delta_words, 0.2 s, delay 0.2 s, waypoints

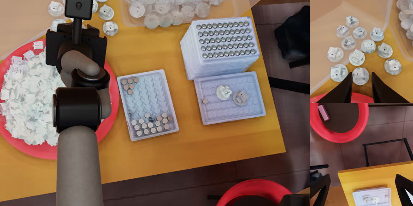R 359 550 -40, -4 100 0, -100 -4 -3, 90. L -12 657 300, 4 62 78, 100 0 -5, 26. Camera 710, 20 95 23, 98 -20 0

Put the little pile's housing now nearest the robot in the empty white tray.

R close 1 L left 1 down 3 away 3 tipaway 0 open 1
